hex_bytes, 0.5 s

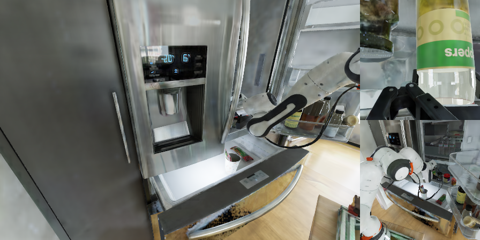R 228 383 867, -58 50 64, -74 0 -67, 69. Camera 499, -1 43 90, 100 2 0

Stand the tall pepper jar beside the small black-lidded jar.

7EE80078280E80280A070
